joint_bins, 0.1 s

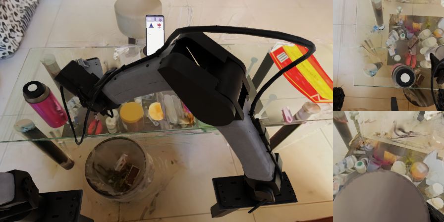R joints 61 127 87 -8 33 33, 346 151 65, 75 21 -63, 26 -96 0, 67. L joints 13 77 100 -84 5 10, 276 330 325, 48 2 -88, 3 -100 -1, 94. Camera -102 -17 572, 56 -8 -83, -9 -100 3

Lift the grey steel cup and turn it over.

128 125 132 121 128 128 70 128 128 128 128 128 128 255
